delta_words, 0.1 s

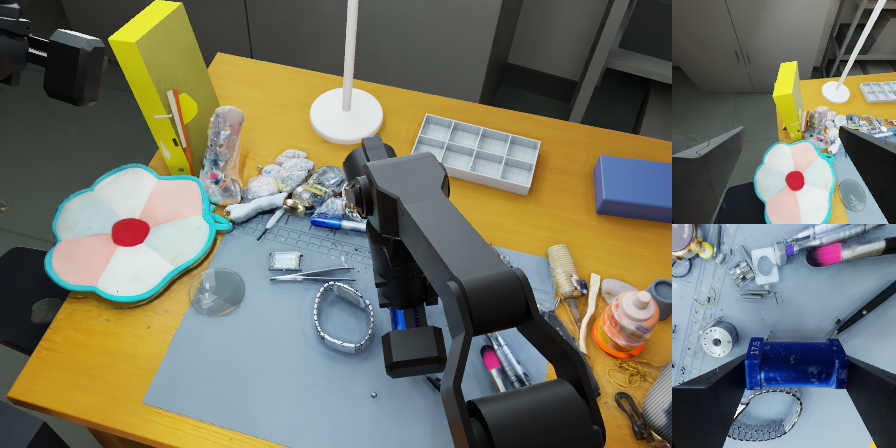R 83 713 375, 15 99 -1, 7 -2 -100, 67. L -283 477 562, 30 64 71, 92 -1 -39, 86. Camera 759, 0 81 58, 100 0 0

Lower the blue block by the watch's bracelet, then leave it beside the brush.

R left 3 down 9 away 2 tipaway 0 close 41 L right 0 tipaway 0
